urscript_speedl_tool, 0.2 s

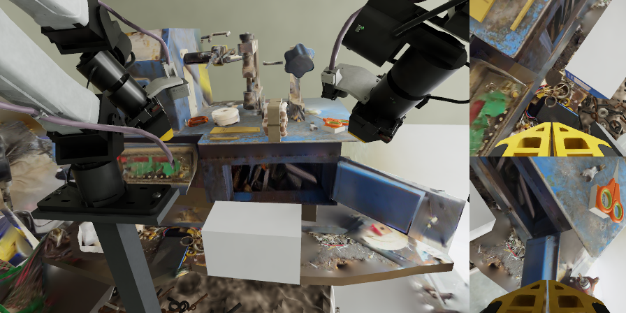R 203 173 454, -13 72 69, 65 -46 61, 0. L -155 173 526, 42 84 34, 41 15 -90, 0. Camera 492, -4 41 91, 100 9 0

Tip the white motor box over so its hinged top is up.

speedl(in_tool([-0.011, -0.068, 0.042, 0.01, 0.08, -0.29]), a=5) # right
rq_move(255) # right
speedl(in_tool([-0.027, 0.030, 0.052, -0.07, 0.08, 0.24]), a=5) # left
rq_move(255) # left
